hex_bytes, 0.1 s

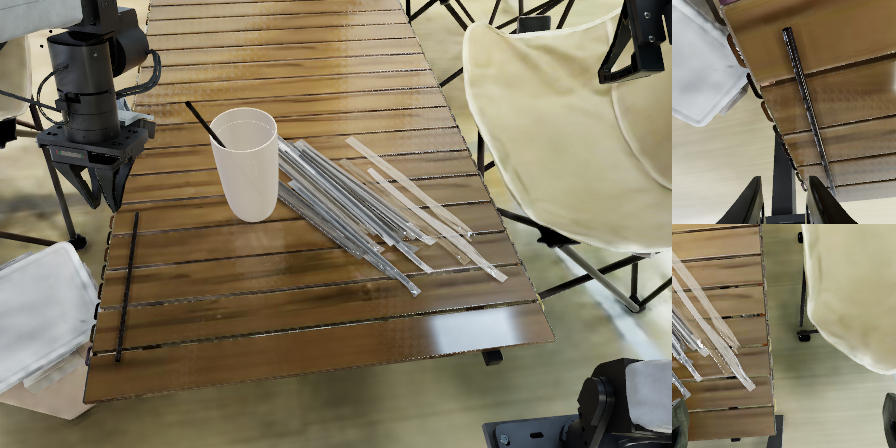R 317 253 385, -6 89 45, 99 2 10, 98. L -268 469 384, -7 94 -34, 99 3 -14, 23. Camera 551, 4 80 60, 100 -5 0

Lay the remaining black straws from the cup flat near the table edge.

8008008008008008000007738217C68CD80A9B2C21
